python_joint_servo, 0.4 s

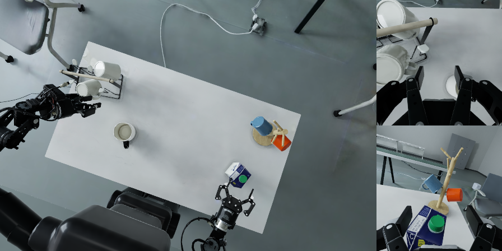R joints -36 -36 66 116 17 16 43, 309 -365 208, 98 -16 -10, -13 -96 26, 87. L joints -62 68 -9 -82 75 -36 -15, 428 309 190, 46 -44 -77, -28 -89 35, 57. Camera 397 -110 1208, 6 2 -100, 32 -95 0
right.servo_j([-0.627, -0.623, 1.157, 2.027, 0.292, 0.277, 0.743])
right.gripper.move(0.087)
left.servo_j([-1.091, 1.181, -0.162, -1.428, 1.314, -0.627, -0.266])
left.gripper.move(0.057)

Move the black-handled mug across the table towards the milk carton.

right.servo_j([-0.682, -0.212, 1.087, 1.897, 0.217, 0.383, 0.755])
left.servo_j([-1.179, 0.986, -0.087, -1.664, 1.452, -0.826, 0.079])
left.gripper.move(0.044)
